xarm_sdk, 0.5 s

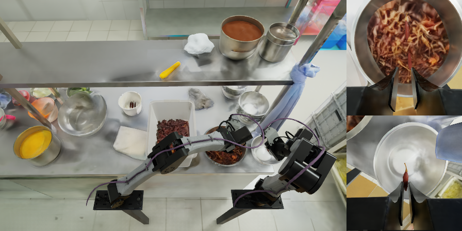R 223 -427 121, 50 19 -84, 62 -76 20, 9. L 251 -189 134, 53 -18 -83, -34 -94 -2, 23. Camera -171 48 1087, 54 1 -84, 0 -100 -2
right.set_servo_cartesian([222.7, -426.6, 120.9, 166.8, -30.2, 45.6])
right.set_gripper_position(84)
left.set_servo_cartesian([250.8, -189.1, 134.5, -178.9, -33.6, -20.5])
left.set_gripper_position(225)

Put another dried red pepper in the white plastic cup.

right.set_servo_cartesian([222.6, -426.4, 120.9, 166.9, -30.1, 45.6])
right.set_gripper_position(61)
left.set_servo_cartesian([246.6, -197.6, 120.0, -179.2, -31.4, -20.8])
left.set_gripper_position(231)
